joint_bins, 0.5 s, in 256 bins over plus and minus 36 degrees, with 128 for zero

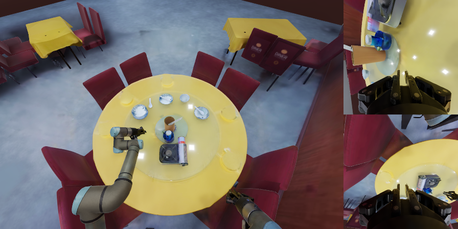R joints 45 -128 111 -95 -71 -41, 369 -303 407, 46 1 -89, -1 100 0, 19. L joints 96 -43 70 -142 -125 -35, 836 309 105, 38 -53 -76, -41 64 -65, 17. Camera 312 24 1224, 55 3 -83, 5 -100 0

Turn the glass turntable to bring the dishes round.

128 128 128 128 128 128 57 129 143 121 119 125 125 52
